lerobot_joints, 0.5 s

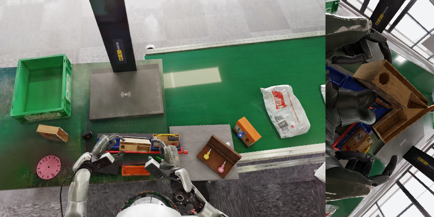R joints -14 0 47 -112 46 -12 31, 349 12 294, 38 80 -47, 88 -15 46, 61, tips 23 104 123, 22 176 123, 2 108 56, -15 114 66, -36 110 60. L joints -13 8 -5 -105 -20 -31 -11, 383 147 276, 7 -91 -41, -87 14 -46, 39, tips 21 -108 126, 23 -158 127, 2 -109 60, -15 -115 69, -37 -114 64. Camera 73 -34 1300, 43 -1 -90, -3 -100 -1
{"right_j1.pos": -13.8, "right_j2.pos": -0.2, "right_j3.pos": 46.7, "right_j4.pos": -112.1, "right_j5.pos": 46.5, "right_j6.pos": -12.2, "right_j7.pos": 31.1, "right_grip.pos": 67, "right_thumb_x.pos": 22.5, "right_thumb_y.pos": 104.2, "right_thumb_z.pos": 123.2, "right_index_x.pos": 22.3, "right_index_y.pos": 175.7, "right_index_z.pos": 123.4, "right_middle_x.pos": 1.8, "right_middle_y.pos": 107.6, "right_middle_z.pos": 56.2, "right_ring_x.pos": -14.9, "right_ring_y.pos": 114.3, "right_ring_z.pos": 65.7, "right_little_x.pos": -36.0, "right_little_y.pos": 109.9, "right_little_z.pos": 60.4, "left_j1.pos": -12.5, "left_j2.pos": 8.4, "left_j3.pos": -5.4, "left_j4.pos": -105.1, "left_j5.pos": -19.7, "left_j6.pos": -30.8, "left_j7.pos": -11.4, "left_grip.pos": 42, "left_thumb_x.pos": 21.1, "left_thumb_y.pos": -108.4, "left_thumb_z.pos": 125.9, "left_index_x.pos": 22.6, "left_index_y.pos": -158.5, "left_index_z.pos": 127.1, "left_middle_x.pos": 1.7, "left_middle_y.pos": -109.1, "left_middle_z.pos": 60.2, "left_ring_x.pos": -14.8, "left_ring_y.pos": -114.9, "left_ring_z.pos": 68.7, "left_little_x.pos": -36.9, "left_little_y.pos": -114.3, "left_little_z.pos": 64.4}

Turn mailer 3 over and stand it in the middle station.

{"right_j1.pos": -13.8, "right_j2.pos": -0.1, "right_j3.pos": 46.7, "right_j4.pos": -112.3, "right_j5.pos": 46.5, "right_j6.pos": -12.1, "right_j7.pos": 31.2, "right_grip.pos": 73, "right_thumb_x.pos": 22.5, "right_thumb_y.pos": 105.0, "right_thumb_z.pos": 122.8, "right_index_x.pos": 22.3, "right_index_y.pos": 175.5, "right_index_z.pos": 123.4, "right_middle_x.pos": 1.8, "right_middle_y.pos": 107.6, "right_middle_z.pos": 56.2, "right_ring_x.pos": -14.9, "right_ring_y.pos": 114.3, "right_ring_z.pos": 65.6, "right_little_x.pos": -36.0, "right_little_y.pos": 109.9, "right_little_z.pos": 60.4, "left_j1.pos": -18.2, "left_j2.pos": 6.8, "left_j3.pos": -4.9, "left_j4.pos": -88.8, "left_j5.pos": -17.7, "left_j6.pos": -31.3, "left_j7.pos": -12.8, "left_grip.pos": 0, "left_thumb_x.pos": 21.1, "left_thumb_y.pos": -108.3, "left_thumb_z.pos": 126.0, "left_index_x.pos": 22.6, "left_index_y.pos": -158.5, "left_index_z.pos": 127.1, "left_middle_x.pos": 1.7, "left_middle_y.pos": -109.1, "left_middle_z.pos": 60.1, "left_ring_x.pos": -14.8, "left_ring_y.pos": -114.9, "left_ring_z.pos": 68.7, "left_little_x.pos": -36.9, "left_little_y.pos": -114.3, "left_little_z.pos": 64.4}
